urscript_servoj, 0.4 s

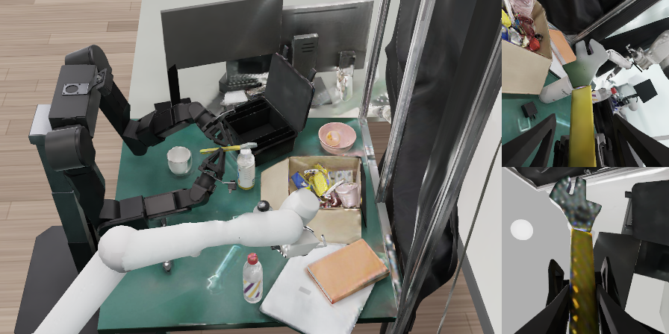R joints -9 -4 8 -87 -116 12 50, 450 -18 258, 48 68 56, 24 51 -83, 27. L joints 21 1 -17 110 58 27 -58, 474 -3 279, 61 -76 -24, -29 -49 82, 60. Camera 484 -1545 1769, 3 69 -72, 100 -4 0
servoj([-0.1613, -0.0693, 0.1360, -1.5223, -2.0225, 0.2110, 0.8653]) # right
rq_move(185) # right
servoj([0.3704, 0.0181, -0.2922, 1.9242, 1.0041, 0.4763, -1.0104]) # left
rq_move(102) # left

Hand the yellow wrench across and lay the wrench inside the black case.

rq_move(224) # right
servoj([0.4053, 0.0111, -0.3218, 1.8625, 1.0152, 0.4647, -0.9719]) # left
rq_move(97) # left
